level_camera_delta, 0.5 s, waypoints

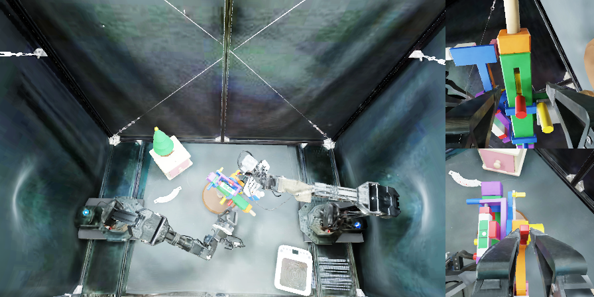R 89 975 356, -60 68 42, 58 1 81, 9. L 71 1122 251, 56 0 83, -34 91 23, 51. Camera 1256, 2 90 44, 100 -2 0

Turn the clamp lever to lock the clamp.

R491501506478500473491 L500500500500500500501
